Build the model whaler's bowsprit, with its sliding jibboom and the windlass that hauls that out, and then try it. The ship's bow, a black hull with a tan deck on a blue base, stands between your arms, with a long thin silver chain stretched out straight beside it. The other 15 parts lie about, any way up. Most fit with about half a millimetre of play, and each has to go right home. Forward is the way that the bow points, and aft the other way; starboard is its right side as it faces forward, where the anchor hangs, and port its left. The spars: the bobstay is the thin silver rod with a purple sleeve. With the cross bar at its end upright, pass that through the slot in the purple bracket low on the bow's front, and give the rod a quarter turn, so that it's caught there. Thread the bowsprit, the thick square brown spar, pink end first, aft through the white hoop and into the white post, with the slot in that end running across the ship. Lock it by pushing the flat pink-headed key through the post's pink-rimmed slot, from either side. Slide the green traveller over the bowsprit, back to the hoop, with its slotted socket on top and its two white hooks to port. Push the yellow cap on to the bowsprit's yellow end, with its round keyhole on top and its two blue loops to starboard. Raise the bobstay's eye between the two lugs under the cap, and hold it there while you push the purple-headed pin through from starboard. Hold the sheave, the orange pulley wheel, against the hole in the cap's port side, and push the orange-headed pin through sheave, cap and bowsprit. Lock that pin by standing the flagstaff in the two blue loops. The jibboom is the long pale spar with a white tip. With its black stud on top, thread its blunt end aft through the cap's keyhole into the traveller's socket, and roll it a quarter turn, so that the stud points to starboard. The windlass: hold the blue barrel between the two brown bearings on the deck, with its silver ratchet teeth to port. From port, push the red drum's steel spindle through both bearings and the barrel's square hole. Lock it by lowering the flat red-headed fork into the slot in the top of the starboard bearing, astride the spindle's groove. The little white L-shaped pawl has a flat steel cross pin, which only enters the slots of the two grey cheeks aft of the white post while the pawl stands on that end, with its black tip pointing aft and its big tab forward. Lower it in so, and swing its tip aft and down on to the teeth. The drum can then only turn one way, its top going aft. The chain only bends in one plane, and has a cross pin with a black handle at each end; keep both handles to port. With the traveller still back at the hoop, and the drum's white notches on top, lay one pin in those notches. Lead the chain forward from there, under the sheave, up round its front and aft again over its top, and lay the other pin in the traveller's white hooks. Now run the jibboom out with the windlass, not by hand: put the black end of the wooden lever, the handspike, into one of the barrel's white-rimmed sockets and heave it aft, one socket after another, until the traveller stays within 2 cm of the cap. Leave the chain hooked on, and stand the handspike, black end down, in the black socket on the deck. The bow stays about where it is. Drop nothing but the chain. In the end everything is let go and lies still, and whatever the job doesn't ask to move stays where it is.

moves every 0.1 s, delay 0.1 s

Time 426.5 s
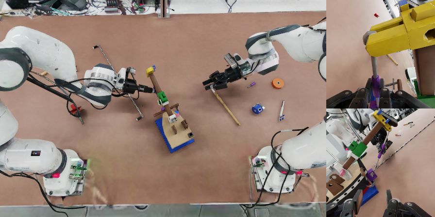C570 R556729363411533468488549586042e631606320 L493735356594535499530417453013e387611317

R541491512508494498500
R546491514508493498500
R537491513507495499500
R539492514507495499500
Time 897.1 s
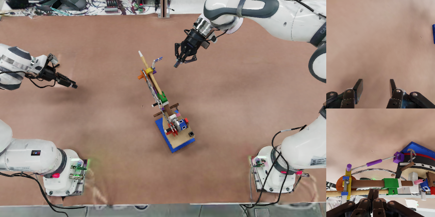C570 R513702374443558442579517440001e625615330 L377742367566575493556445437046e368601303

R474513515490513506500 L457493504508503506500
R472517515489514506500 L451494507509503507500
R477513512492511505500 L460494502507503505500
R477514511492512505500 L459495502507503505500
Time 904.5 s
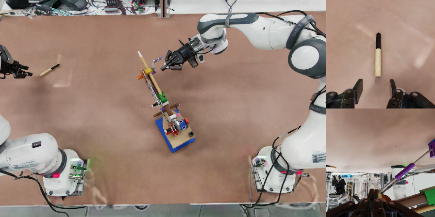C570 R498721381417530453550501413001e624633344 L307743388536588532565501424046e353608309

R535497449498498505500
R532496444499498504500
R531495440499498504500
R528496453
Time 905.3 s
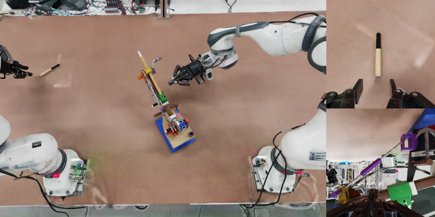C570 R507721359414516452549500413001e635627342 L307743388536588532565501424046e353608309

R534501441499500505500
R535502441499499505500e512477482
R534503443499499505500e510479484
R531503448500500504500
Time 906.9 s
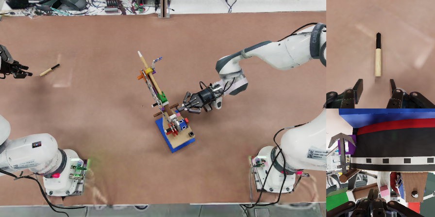C570 R519726326413501451549500413001e641625340 L307743388536588532565501424046e353608309

R515497491
R514497492
R514497492
R513498492
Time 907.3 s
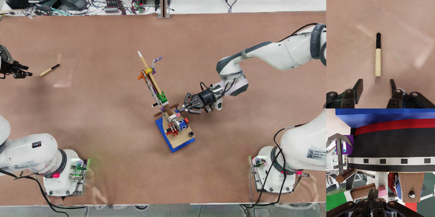C570 R520725325413500452548500413001e642625340 L307743388536588532565501424046e353608309

R510498495
R507498497
R503499499
hold
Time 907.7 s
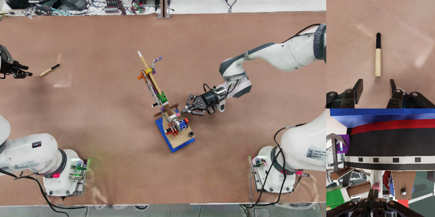C570 R524725324412500452548501412001e643623339 L307743388536588532565501424046e353608309

hold
R497501499
R497502499
R497502499
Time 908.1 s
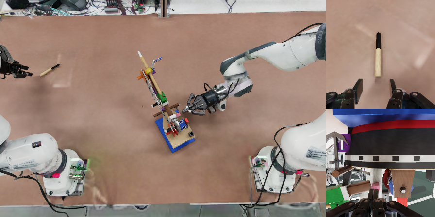C570 R524724324412501452548502412001e643622338 L307743388536588532565501424046e353608309

R498502500
R498502501
R499501502
R499501503
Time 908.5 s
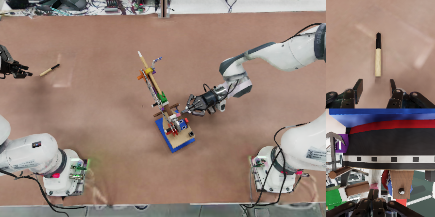C570 R524725323412501452548502412001e642622338 L307743388536588532565501424046e353608309

R499500503
R498500502
R498500502
R498500502
R496500501
R494500500
R491499498
R490500497
R490500496
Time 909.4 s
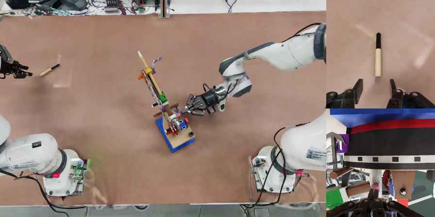C570 R523725323412501452548501412001e642622338 L307743388536588532565501424046e353608309

R491500497
R491501498
R492501498
R491501498
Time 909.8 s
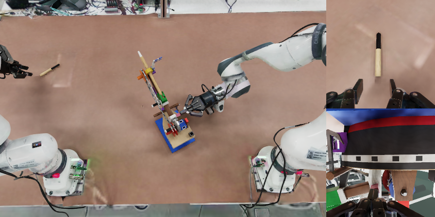C570 R521724322413500451549501413001e640622338 L307743388536588532565501424046e353608309

R491502498
R492502498
R494502499
R495502499
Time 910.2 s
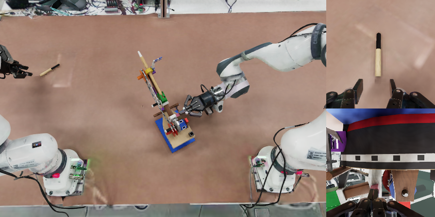C570 R520724322413500451549501413001e640622338 L307743388536588532565501424046e353608309

R495503499
R495503499
R495502499
R495501498
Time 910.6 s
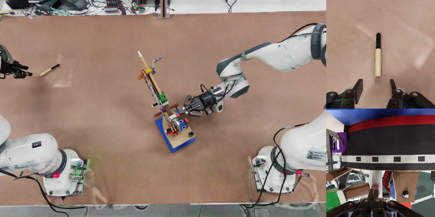C570 R520725322412501452548501412001e640622338 L307743388536588532565501424046e353608309

R496500498
R496499497
R496499497
R496499497
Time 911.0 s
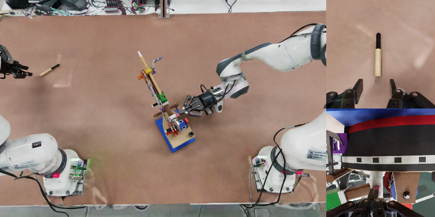C570 R520725322412501452548500412001e640623339 L307743388536588532565501424046e354608309

R496499497
R496499497
R496499497
R496499497
R506500502 L511507509
R516500508 L522513517500501499500
R524500512 L529518524
R537496518496499498500 L528527527
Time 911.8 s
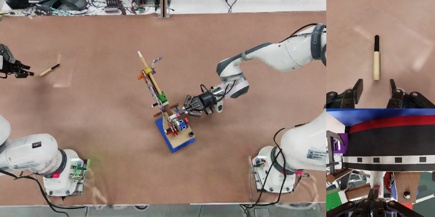C570 R520725323412501453547500412001e641623339 L311743389537588531564500423046e354608310

R547493521489499495500 L522537527502498500500
R543491517489498495500 L511536521
R541480514486498493500 L505537517
R537470510483497490500 L501535517
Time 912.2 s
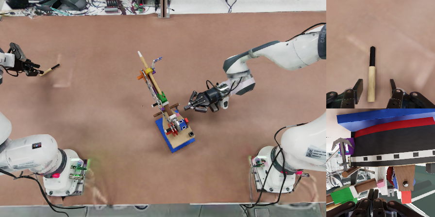C570 R528724330411499454545491411001e646623338 L320749394539587530564499423046e356610313

R535462506481495488537 L499530518
R534462502483494487537 L498527518
R532467497486494487535 L497523517
R530472493489495488522 L496520516503500501500
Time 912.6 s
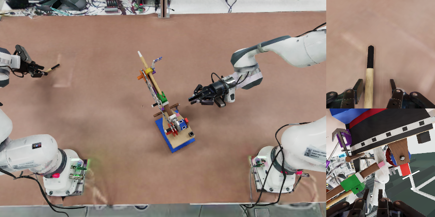C570 R533714337411496455544468416028e648616332 L322755396539587530564498423046e355613317

R528478490491495490509 L495517515503500501500
R526482489492496491500 L495516514503500501500
R524486490493497493500 L495515513503500501500
R523488490494497494500 L495515513503500501500
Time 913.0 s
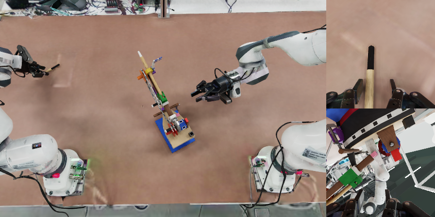C570 R536708337412498453543457421037e647610326 L322756396539587530564498423046e355614318

R522488491494497494500 L495515513503500501500
R521488491495497494500 L495515513503500501500
R520489491496497495500 L495515512503500501500
R519492490498497495500 L495516513503500501500
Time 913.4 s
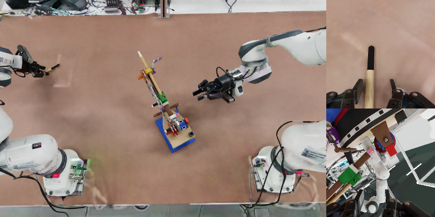C570 R538706338412497453542452423037e647609324 L322756397539587530564498423046e355615318

R517494489499497496500 L496517511
R517496488500497496500 L497513507
R516496489500497496500 L497508505
R516496489500497496500 L496503504
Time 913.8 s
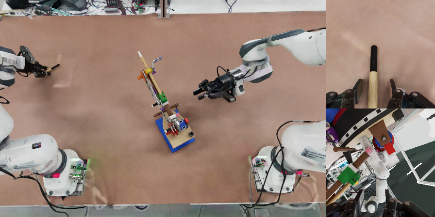C570 R538705337412497453542450424037e647607323 L322760399538587531564499423046e354617320

R515497491501498497500 L496501503
R511498495502498497500 L496501503
R507499498502499498500 L497501502
R503500501 L498502501
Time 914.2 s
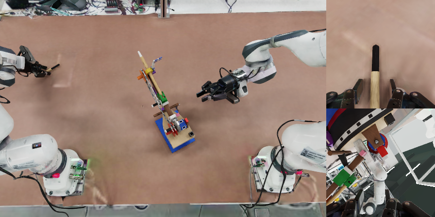C570 R542704335413498451543449425037e646606320 L321760399538587532564500423046e354617321

R500500501
Re497500501
R498501501
R498501501
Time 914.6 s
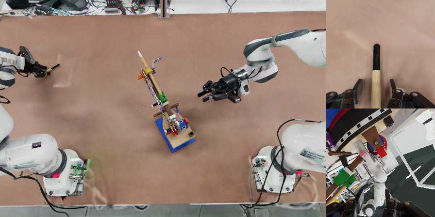C570 R543704335413500451542450425037e645604318 L321760400538587532564500423046e353618321

R498501502
R497500502
R497500503
R497499503
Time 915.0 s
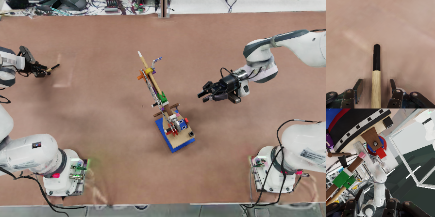C570 R543705335413500450543449425037e645604318 L321760400538587532564500423046e353618321

R498499504
R498499504
R498499504
R498499503 L500499500500500500460
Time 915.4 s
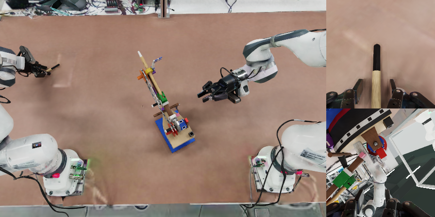C570 R543705335413500450543449425037e645604318 L321760400538587532564500423046e353618321

R498499502 L500499500500500500460
L500499500500500500460
L500499500500500500472
L500500499500500500486
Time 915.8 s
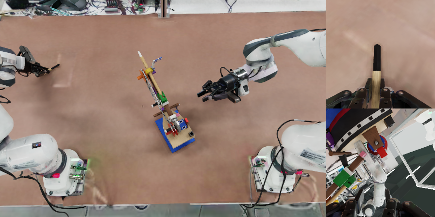C570 R542704335413500451543450425037e645604318 L321760400538587532564500423015e353618321

L500500499500500500487
L501500499500500500487
hold
hold
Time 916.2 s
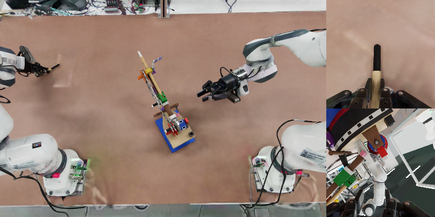C570 R542704335413500451543450425037e645604319 L321760400538587532564500423015e353618321

hold
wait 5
L501482499501501501490
L501464499501502502490
L512444495504507504490
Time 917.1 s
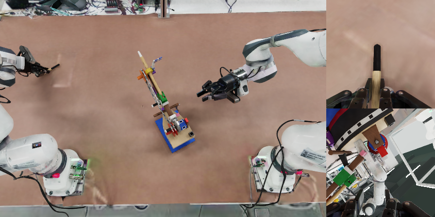C570 R542704335413499451543450425037e645605319 L321760400538587533564501423015e354617320

L522429488506512506490
L535423479507515508490
L543423472507516509490
L534444473505512507490
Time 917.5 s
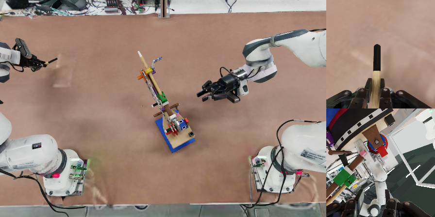C570 R542704335413499451543450425037e645605319 L326743402536586535556510418015e358608311

L535447471505513507490
L535447471505514508490
L538442472506516509490
L543434473508517509490
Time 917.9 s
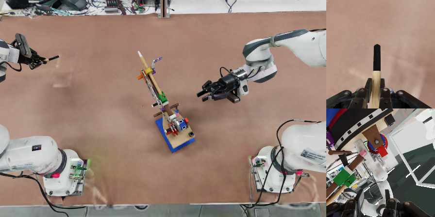C570 R542704335413499451543450425037e645605319 L337726396535587536541520411015e365597293

L546430472509517509490
L546429471509517509490
L546430470509516509490
L545432470509515509490
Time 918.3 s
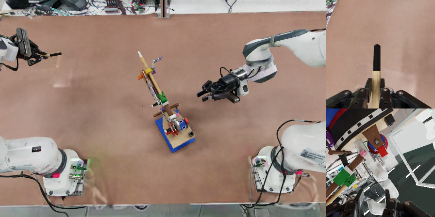C570 R542704335413499451543450425037e645605319 L349709392534586538524531408015e370592276

L547434470509515509490
L549436469508515509490
L552440467507515509490
L554443466507515509490
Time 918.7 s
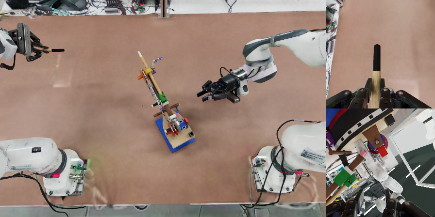C570 R542704336413499451543450425037e645605319 L365688387533585542502543410015e374592253

L550453467507513508490
L545462469506511508490
L540470470505509507490
L527480476502506506490
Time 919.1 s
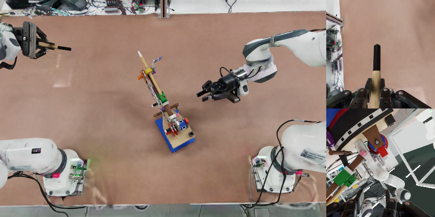C570 R542704336413499451543450425037e645605319 L379677381533584544488550414015e377595239

L527482477502506506490
L530483477502507506490
L536481476503508506490
L529484478503505505490
